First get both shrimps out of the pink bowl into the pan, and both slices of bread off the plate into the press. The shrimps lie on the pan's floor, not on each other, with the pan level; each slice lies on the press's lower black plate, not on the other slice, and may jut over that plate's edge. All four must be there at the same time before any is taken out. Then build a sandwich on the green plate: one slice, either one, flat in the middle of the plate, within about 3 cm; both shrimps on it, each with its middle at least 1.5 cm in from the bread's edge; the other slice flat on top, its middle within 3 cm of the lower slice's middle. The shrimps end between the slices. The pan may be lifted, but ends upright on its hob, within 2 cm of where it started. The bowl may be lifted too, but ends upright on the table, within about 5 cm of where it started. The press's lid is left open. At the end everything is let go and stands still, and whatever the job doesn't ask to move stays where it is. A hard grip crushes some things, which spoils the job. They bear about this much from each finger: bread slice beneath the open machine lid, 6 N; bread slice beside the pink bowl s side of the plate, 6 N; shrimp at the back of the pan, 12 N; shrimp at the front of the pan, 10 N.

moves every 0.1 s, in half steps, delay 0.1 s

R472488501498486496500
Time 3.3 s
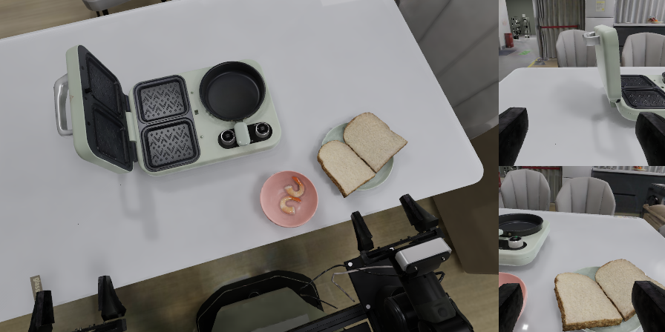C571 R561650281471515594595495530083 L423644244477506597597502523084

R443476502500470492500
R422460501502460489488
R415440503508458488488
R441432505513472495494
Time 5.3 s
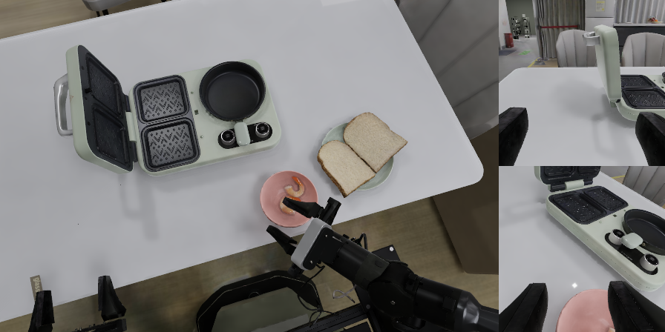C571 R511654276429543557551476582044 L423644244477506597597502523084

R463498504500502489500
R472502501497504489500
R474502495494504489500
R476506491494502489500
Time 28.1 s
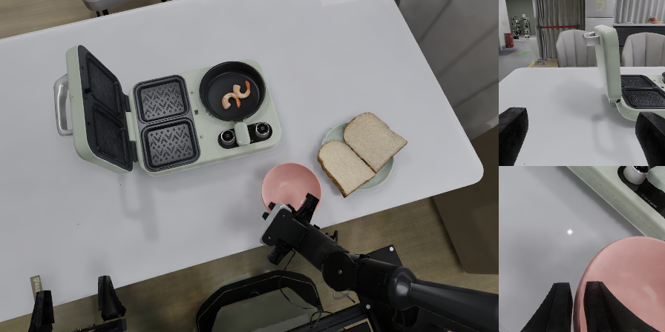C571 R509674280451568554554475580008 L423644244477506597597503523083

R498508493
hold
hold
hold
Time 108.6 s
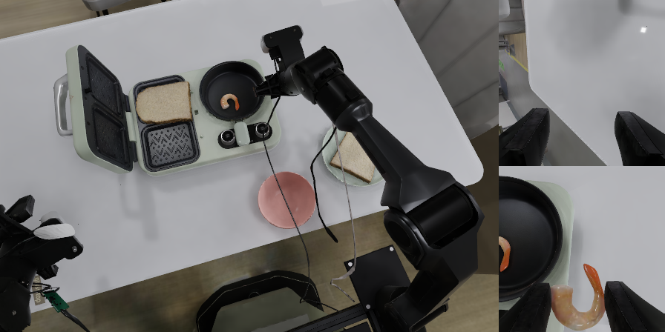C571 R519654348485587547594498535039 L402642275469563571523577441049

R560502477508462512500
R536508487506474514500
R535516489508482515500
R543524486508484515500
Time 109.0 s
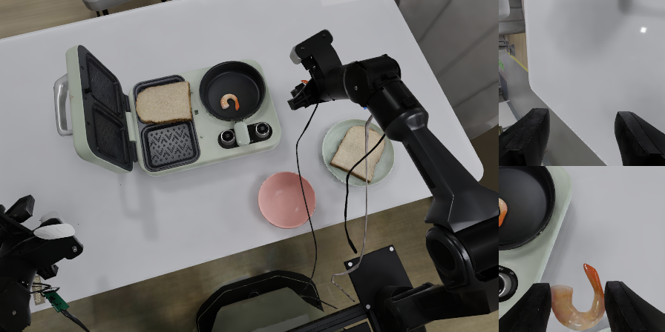C571 R530651343474585545584497555039 L402642275469563571523577441049

R538526489505490515500
R544534491506496517500
R548542490508500518500
R544542491506502517500
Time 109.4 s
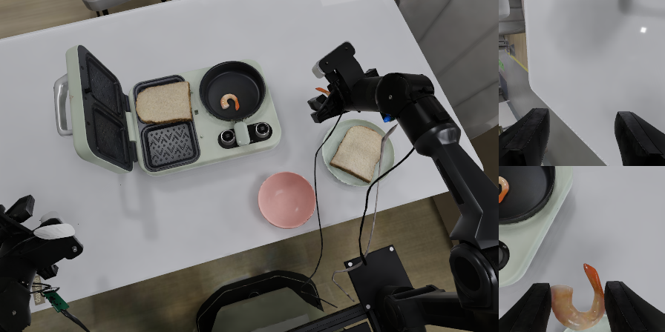C571 R539652338467582546578497562039 L402642275469563571523577441049

R546550494503508517500
R551556492502512515500
R552560491501514517500
R553566490499518516500
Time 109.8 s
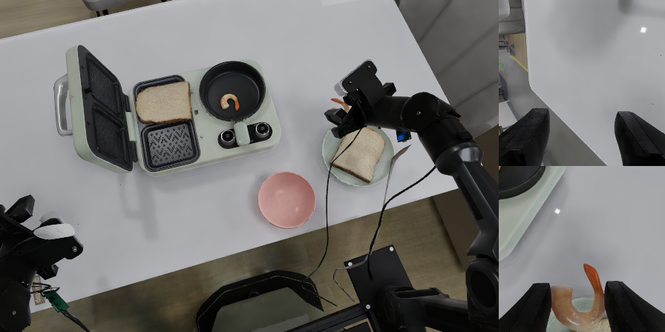C571 R548657334464579550577495564039 L402642275469563571523577441049

R556572489498522514500
R553574490496524513500
R539560496495522514500
R532554497493520513500
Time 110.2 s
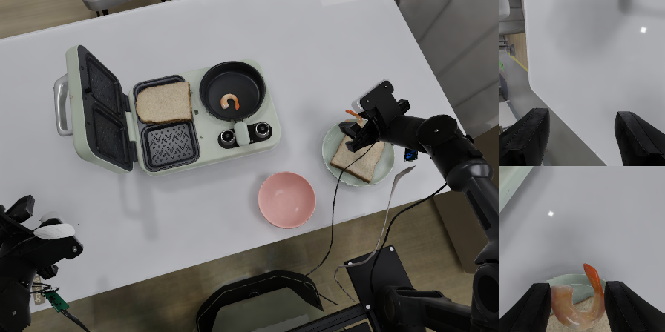C571 R557664331465577554580494560039 L402642275469563571523577441049

R528554496492520514500
R528556493491520513500
R522554494489520515500
R518550495489520515500
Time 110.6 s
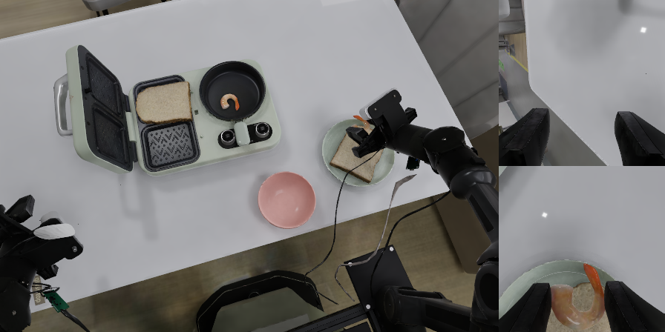C571 R562668329468576556582493557039 L402642275469563571523577441049

R515548495489518515500
R513546495489518515500
R513546495488516516500
R511548494486516515500
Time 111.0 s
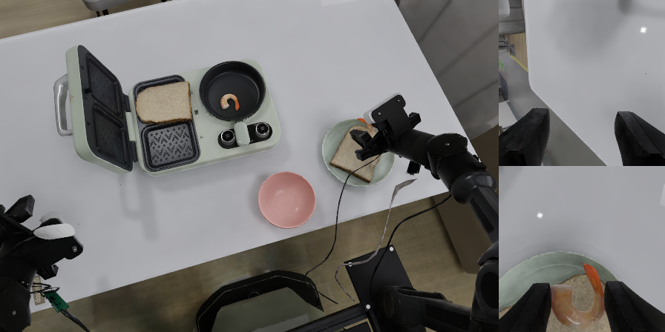C571 R565670329470576558584492554038 L402642275469563571523577441049

R511548494486516515500
R505546494486514515500
R501544496485514516500
R498542496486514517500
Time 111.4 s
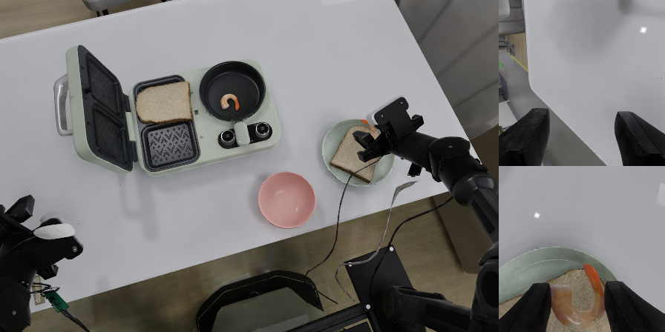C571 R567671328471575559584491553038 L402642275469563571523577441049

R498542496486514517500
R498542496485512516500
R500540497485512516500
R497534497488512513500
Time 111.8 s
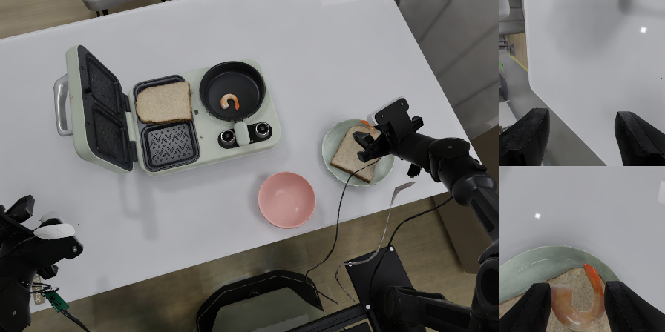C571 R567672328471576558586493551038 L402642275469563571523577441049

R497522497493508510500
R496510499496504507500
R497504500
hold
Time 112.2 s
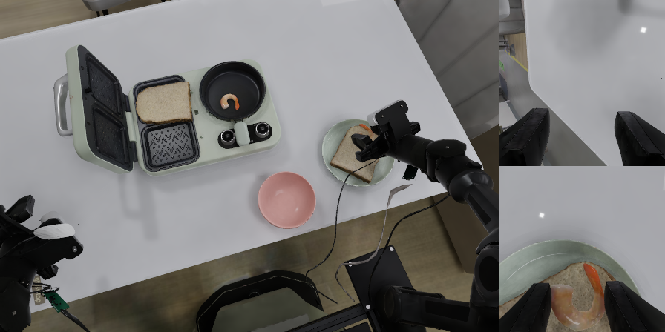C571 R567676328471577557588499547038 L402642275469563571523577441049

hold
R497498500
R497498500
R497498500
hold
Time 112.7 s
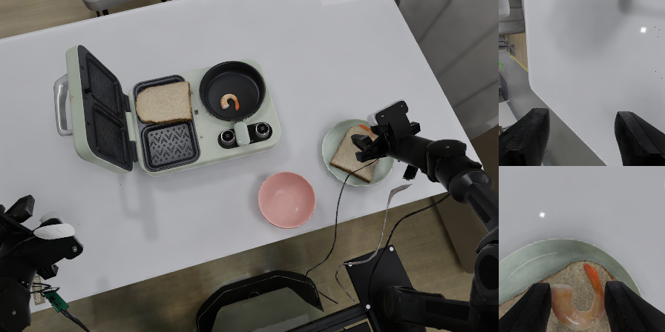C571 R567676328470577556588500547038 L402642275469563571523577441049

hold
hold
hold
R499518501
R499538501
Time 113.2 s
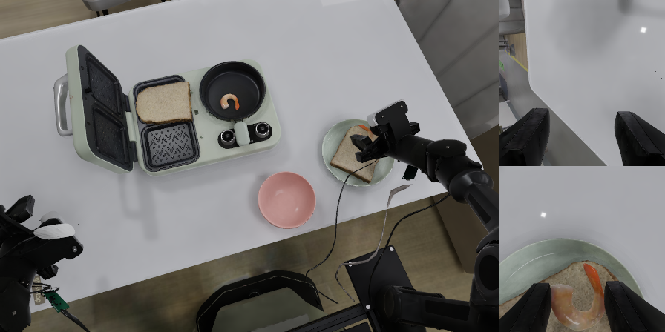C571 R567676328470577556588500548038 L402642275469563571523577441049

R497546500
R500546497
R500534497
R497522494
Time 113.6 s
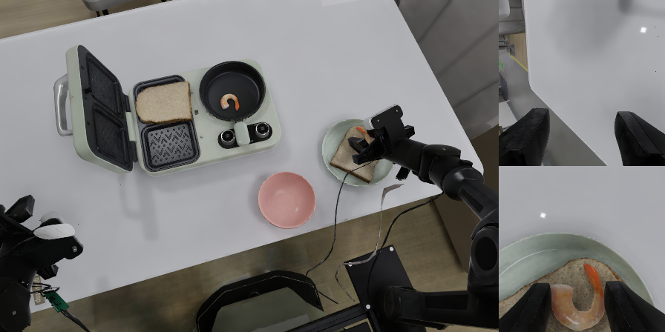C571 R567682329470576557588500547038 L402642275469563571523577441049

R494512492
R493508490
R491500489497498500510
R491492486497498500510
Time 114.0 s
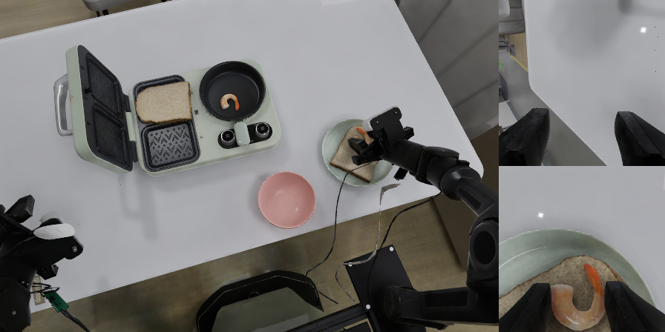C571 R568684329471576557588499547043 L402642275469563571523577441049

R489474479497498500505
R489456476
R489464479
R490480485
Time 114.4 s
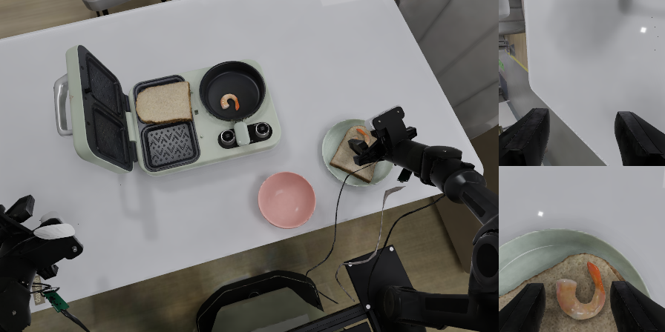C571 R568679327471577557589499546048 L402642275469563571523577441049

R490492490
R491494492
R491494495
R491494495
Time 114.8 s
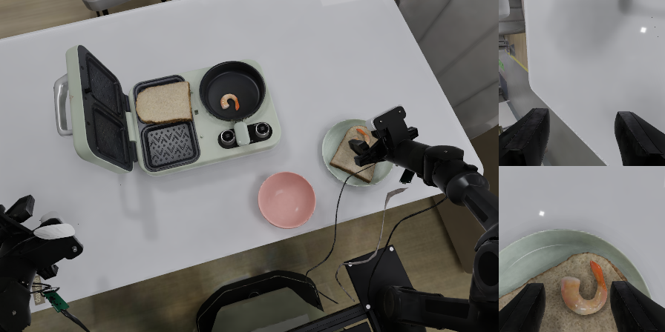C571 R567679326471577556589500546048 L402642275469563571523577441049

R493496493
R494500495
R496502496
hold
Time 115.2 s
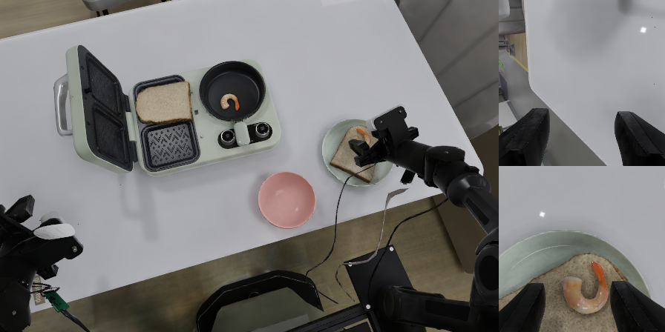C571 R567678326470577557588500547048 L402642275469563571523577441049

hold
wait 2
R494486527504500501500
R488470551507498504500
R484458573512498505500
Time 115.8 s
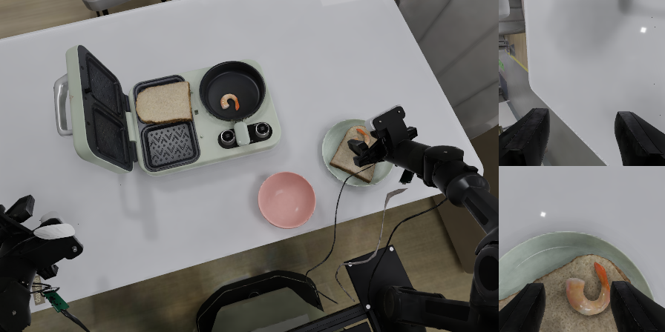C571 R566677327470576557588499548048 L402642275469563571523577441049

R489472556507498504500
R482474554506496505500
R475470562506494505500
R469460572509492505500
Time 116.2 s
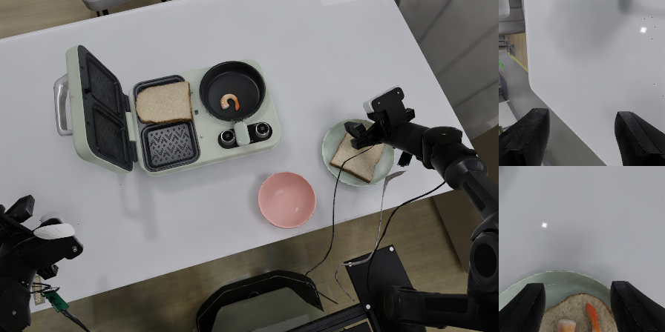C571 R563672337466573560587500549048 L402642275469563571523577441049

R459456571509490505500
R452456567507488504500
R447458563507486504500
R441460555506484503500
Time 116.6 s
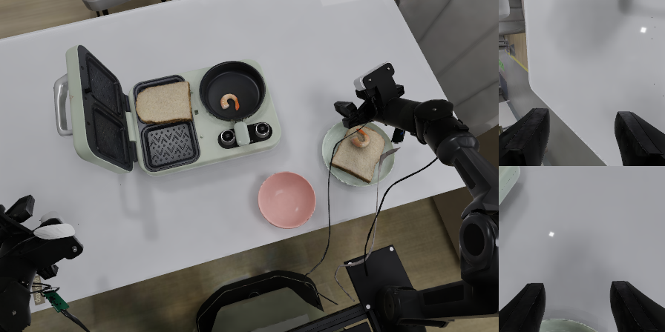C571 R555666347459570559583501556048 L402642275469563571523577441049

R435460549506484500500
R431460545506484500500
R425462537504482498500
R423464530503482497500
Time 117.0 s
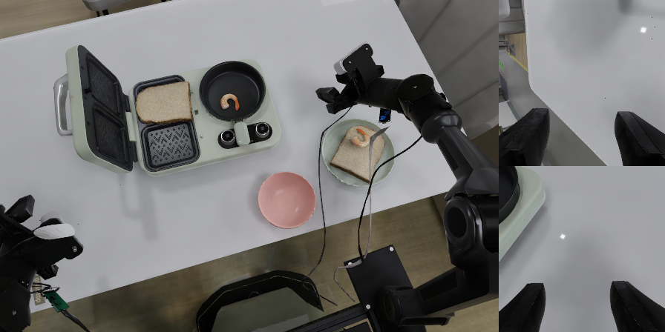C571 R543663353452570554575501566048 L402642275469563571523577441049

R422466526503482497500
R420468519501484496500
R418470514500486494500
R417470510500486492500
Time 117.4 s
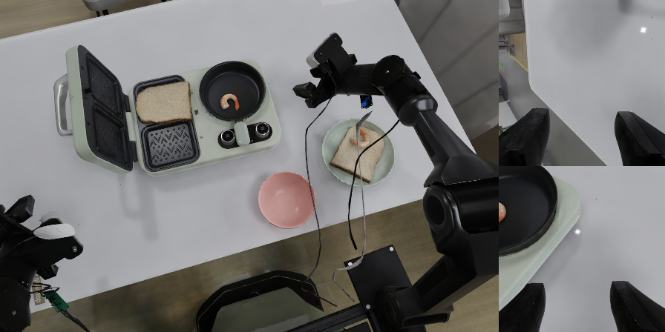C571 R529662354447573543565503576048 L402642275469563571523577441049

R447470510504494496500
R448470506504496493500
R439470504503496491500
R426470500500496489500
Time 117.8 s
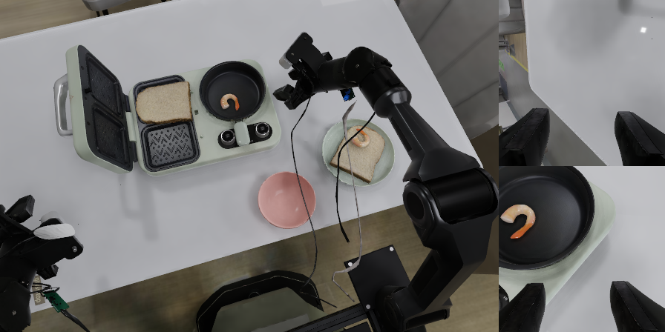C571 R517662352449579533558503582048 L402642275469563571523577441049

R443470502503498494500
R446470499504504493500
R446470499503510491500
R445468501504512490500
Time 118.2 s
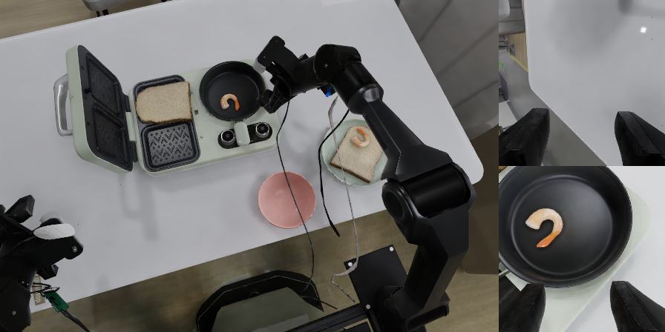C571 R508664348455586526556504583048 L402642275469563571523577441049

R452468502505510494500
R459466503508510497511
R466464507510512498511
R472462510511514500506
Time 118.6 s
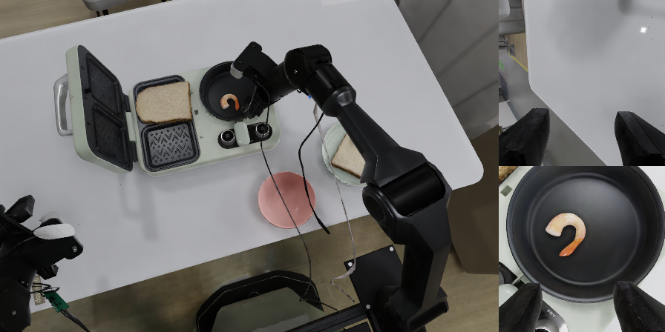C571 R501665344462590522558505581055 L402642275469563571523577441049

R475462512511512500500
R476460514511510502500
R478460515513510504500
R479460516513508504500
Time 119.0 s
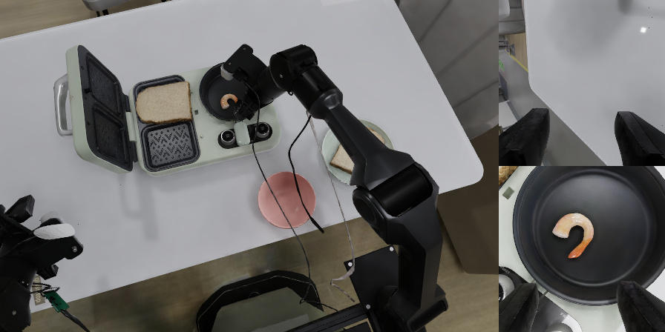C571 R498665342467592521563504578059 L402642275469563571523577441049

R478460518514508502500
R481460518516506504500
R485460519516506506500
R490458523516504506500
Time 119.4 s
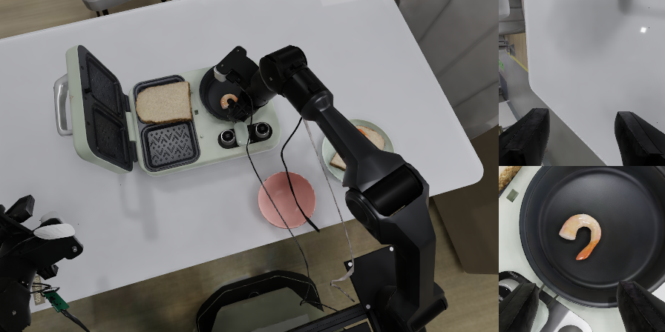C571 R496665341471593521565504576059 L402642275469563571523577441049

R491458524517502508500
R492458526517502508500
R492458526517502508500
R492460523517502508500
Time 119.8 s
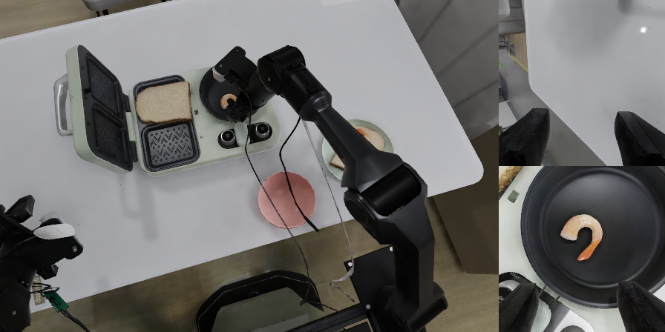C571 R495665341471593521565503576059 L402642275469563571523577441049

R494466519513502507500
R496476513509500505500
R497486506
R499494501
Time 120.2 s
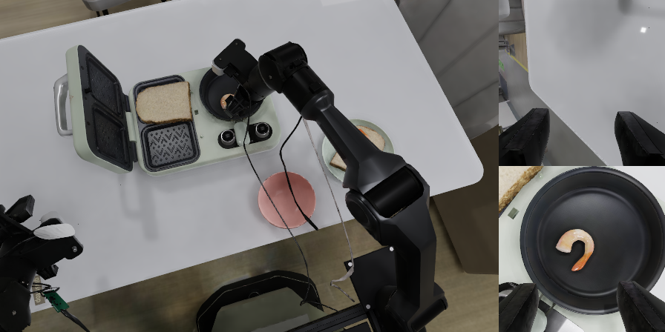C571 R495661344469591527566501575059 L402642275469563571523577441049

hold
hold
hold
hold
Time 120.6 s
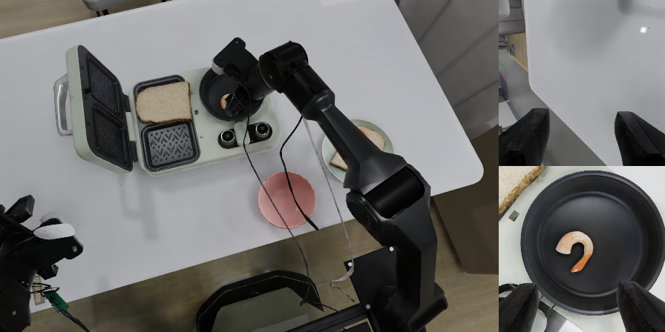C571 R494661344468591527566500575059 L402642275469563571523577441049

hold
R486518509
R472534521
R463548528500502500500
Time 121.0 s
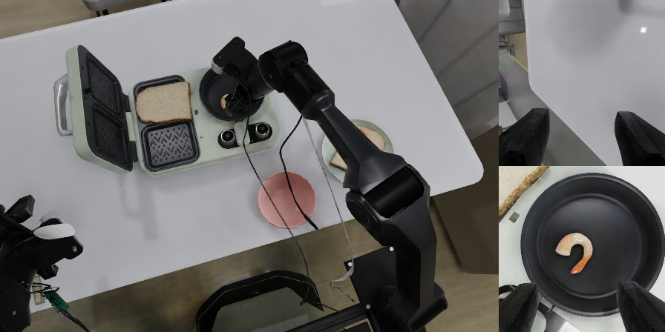C571 R494660345468590528565500576059 L402642275469563571523577441049

R460562528
R466562525497504497494
R471558522497504497494
R484554515
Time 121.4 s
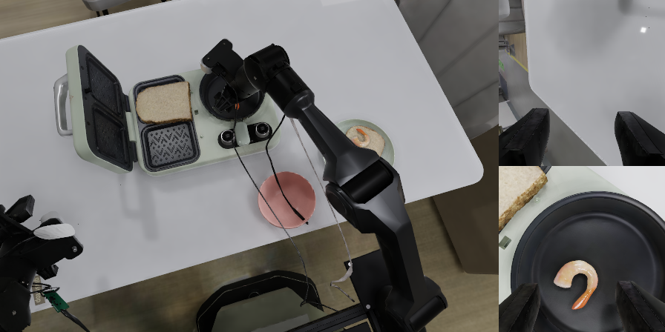C571 R487669350467590529566500575055 L402642275469563571523577441049

R492552509
R496544504
R495536506
R495524506
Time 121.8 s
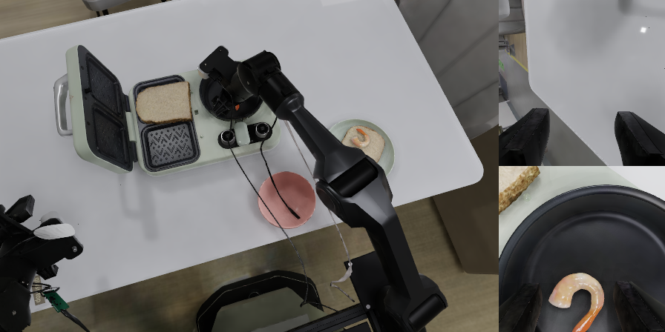C571 R485676352468591528566501575053 L402642275469563571523577441049

R497522503
R500516503
R500508503
R501508501500502500486
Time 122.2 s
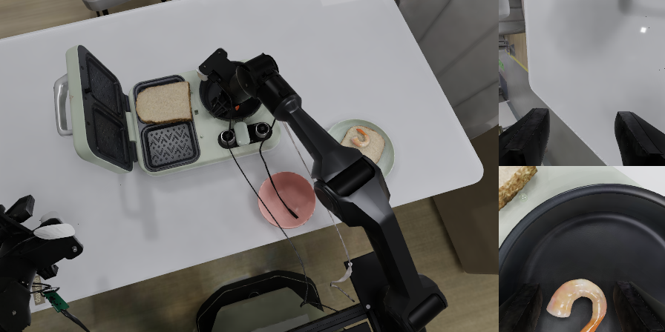C571 R484678352468590528566501575053 L402642275469563571523577441049

R503506500499502499486
R504500498500502497493
R507494495
R510480493
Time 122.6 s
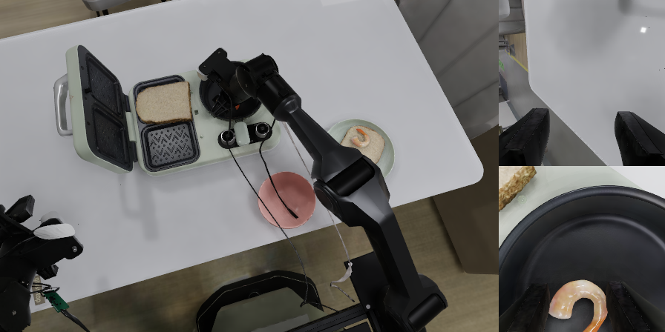C571 R484678352467590528566500575041 L402642275469563571523577441049

R512464490
R512468490
R510476493
R507486495
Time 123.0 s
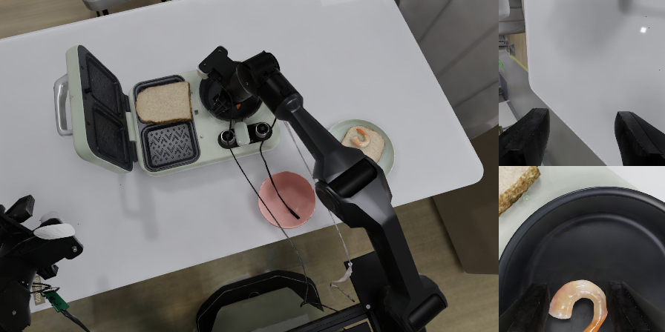C571 R485675352468590528566500575041 L402642275469563571523577441049

R506492497
R506494497
R506494497
R503494500
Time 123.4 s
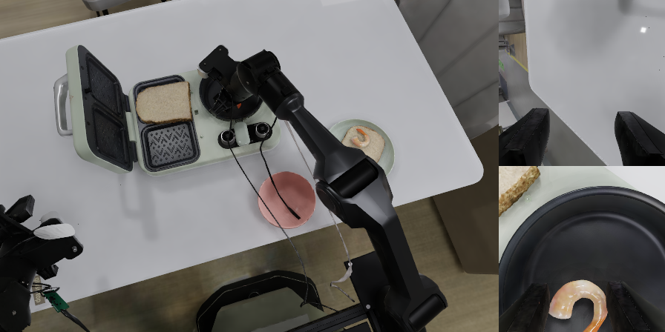C571 R485675351469591528567500575041 L402642275469563571523577441049

R501496499
R501498499
hold
hold
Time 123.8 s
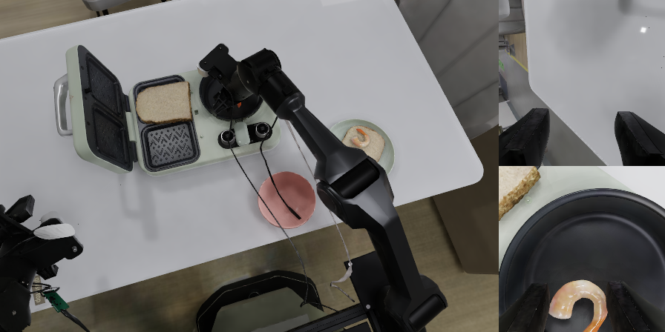C571 R485673351469590529567500574041 L402642275469563571523577441049

R500506500
R500506500
R500504500
R500504500
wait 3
R536478509502510504500
R573452516505520507500
R598430520509528508500
R613416528515532511500
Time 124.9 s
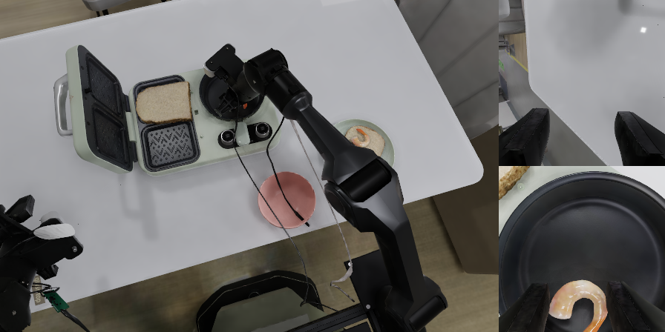C571 R491671350470591529570500571041 L402642275469563571523577441049

R606428522513530509500
R595446512512526508500
R581462507509522505500
R581474501509522505500
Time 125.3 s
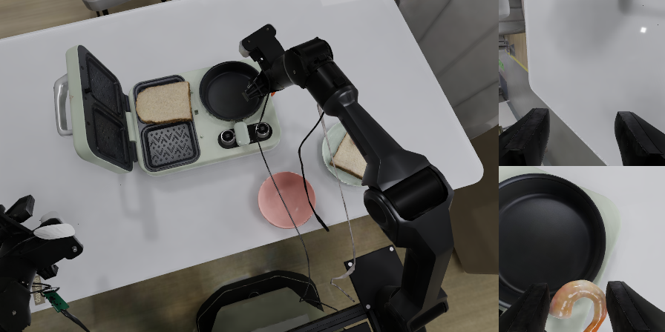C571 R509658352472588539582500558041 L402642275469563571523577441049

R583478498509522505500
R579484500507520504500
R581490496507520504500
R583498490506520503500
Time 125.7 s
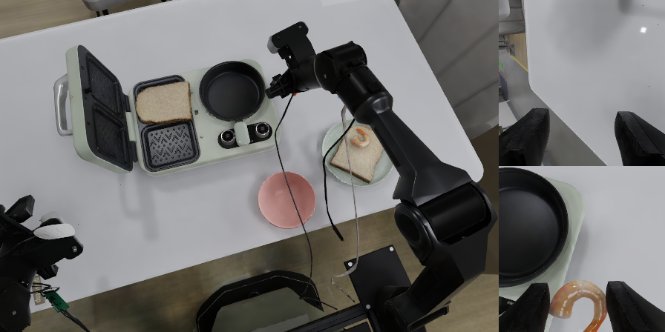C571 R522653350475586544587500549041 L402642275469563571523577441049

R576504489504520501500
R574512485504520501500
R576520480503520500500
R572524482503518500500
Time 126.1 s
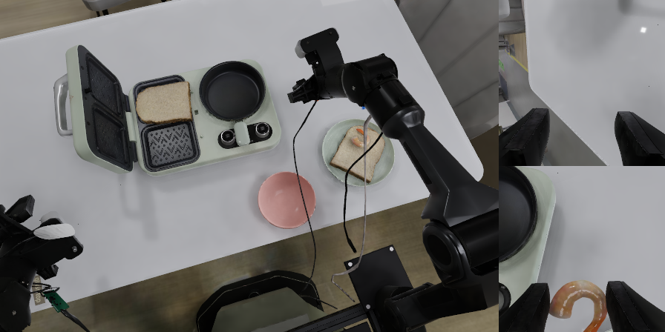C571 R533653345478585547591501540041 L402642275469563571523577441049

R571532479501518499500
R571538473499518499500
R570542472499518499500
R568548471497518497500
